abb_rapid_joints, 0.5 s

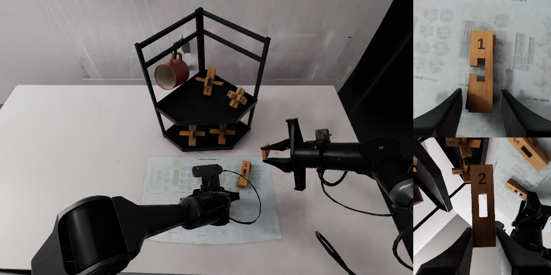R joints -2 81 -52 61 58 31, 306 -141 218, 36 72 -60, -74 -17 -65, 24. L joints -62 115 -65 40 41 -105, 272 9 26, 48 8 -87, 13 -99 -2, 40. Camera 10 2 715, 57 2 -82, 2 -100 -1
T_ROB_R: MoveAbsJ [-1.9,80.5,-51.7,61.0,57.5,31.0], vmax, fine, tool0;
T_ROB_R: g_MoveTo 24.1;
T_ROB_L: MoveAbsJ [-62.2,114.8,-65.4,39.8,41.3,-104.6], vmax, fine, tool0;
T_ROB_L: g_MoveTo 40.0;

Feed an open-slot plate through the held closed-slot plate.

T_ROB_R: g_MoveTo 11.5;
T_ROB_L: MoveAbsJ [-62.3,114.8,-65.5,39.8,41.3,-104.8], vmax, fine, tool0;
T_ROB_L: g_MoveTo 11.6;
